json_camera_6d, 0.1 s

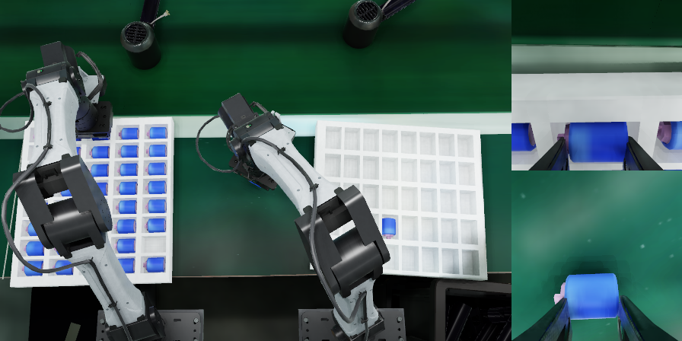R 6 9 1053, 0 27 96, 87 47 -14, 33. L -336 -81 1070, -1 26 96, 100 -3 1, 36. Camera 1060, 0 -26 -97
{"right": {"position": [0.006, 0.009, 1.053], "rotation": [0.494, -0.838, 0.234, 0.869, 0.475, -0.136], "gripper": 0.033}, "left": {"position": [-0.336, -0.081, 1.070], "rotation": [-0.028, -0.964, 0.264, 1.000, -0.025, 0.013], "gripper": 0.036}}

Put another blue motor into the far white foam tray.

{"right": {"position": [0.007, 0.010, 1.054], "rotation": [0.496, -0.837, 0.231, 0.868, 0.476, -0.141], "gripper": 0.022}, "left": {"position": [-0.337, -0.080, 1.076], "rotation": [-0.028, -0.964, 0.266, 1.000, -0.026, 0.011], "gripper": 0.024}}
